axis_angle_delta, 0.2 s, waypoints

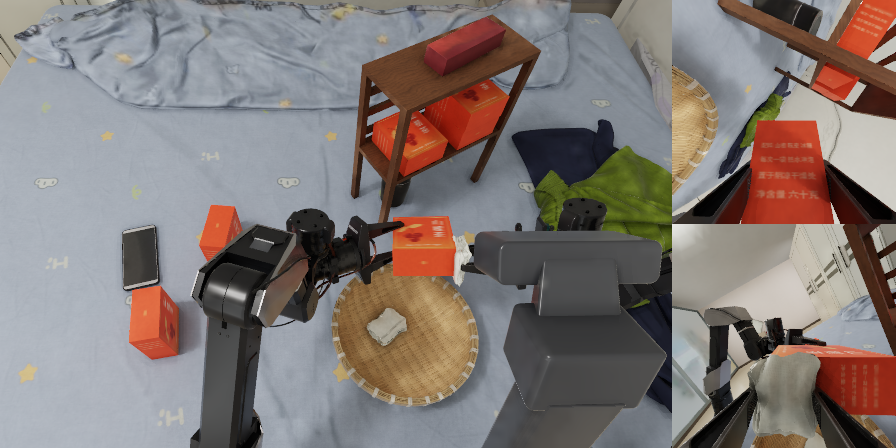R 317 -48 255, 9 99 -14, 85 -15 -51, 42. L 384 52 209, 35 -93 -12, 51 8 85, 49. Camera 0 194 876, 53 -4 -85, -4 -100 2

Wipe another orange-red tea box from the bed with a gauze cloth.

right position: 2.2 -0.2 -1.1; rotation: 0.06 -0.85 0.52 0.9; gripper: 0.0
left position: 0.0 0.0 -0.1; rotation: 0.67 0.74 0.07 0.2; gripper: 0.6
